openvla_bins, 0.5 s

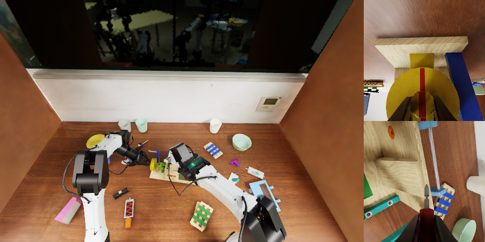R 29 186 795, 4 4 100, 30 -95 2, 11. L -187 230 892, 70 55 45, 13 -72 68, 18. Camera 886, 3 -69 -73

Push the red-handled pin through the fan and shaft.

89 122 127 113 126 57 0 128 128 128 128 128 128 10
